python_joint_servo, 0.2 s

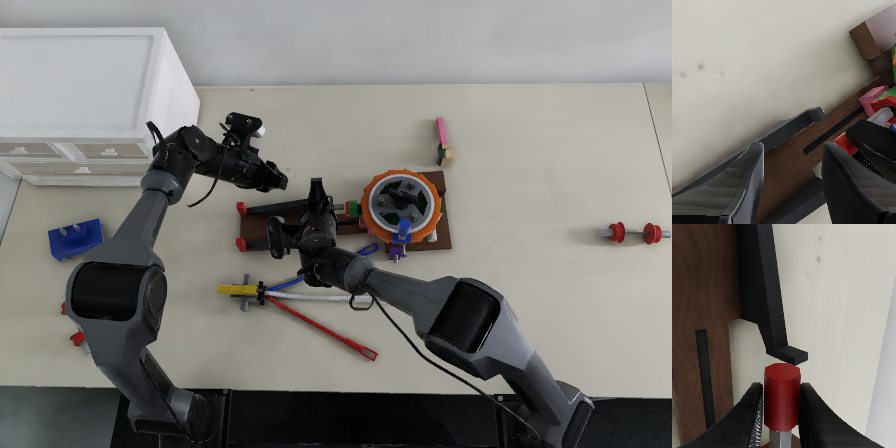R joints 59 127 -90 -58 42 4, 378 82 88, 70 7 -72, 71 4 70, 17. L joints -4 108 -80 -35 55 40, 415 164 152, 23 -47 -85, -45 -83 34, 30. Camera -11 4 989, 37 5 -93, 2 -100 -4
right.servo_j([1.023, 2.220, -1.569, -1.008, 0.726, 0.065])
right.gripper.move(0.017)
left.servo_j([-0.075, 1.890, -1.397, -0.611, 0.956, 0.691])
left.gripper.move(0.030)

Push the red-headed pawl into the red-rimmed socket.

right.servo_j([1.013, 2.208, -1.540, -1.008, 0.722, 0.079])
right.gripper.move(0.000)
left.gripper.move(0.029)
